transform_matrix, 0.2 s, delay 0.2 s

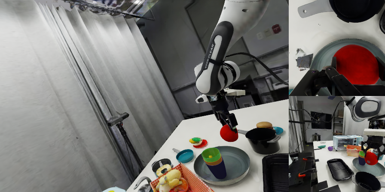R 552 -237 155, 0 0 -100, -65 76 -1, 64. Camera 345 449 519, 66 -75 -7, -70 -58 -43
matrix: -0.764 -0.645 0.005 0.552 -0.645 0.764 -0.003 -0.237 -0.002 -0.005 -1.000 0.155; gripper: 0.064

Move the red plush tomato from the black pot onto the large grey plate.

matrix: -0.771 -0.637 -0.003 0.612 -0.637 0.771 0.001 -0.210 0.002 0.002 -1.000 0.122; gripper: 0.025
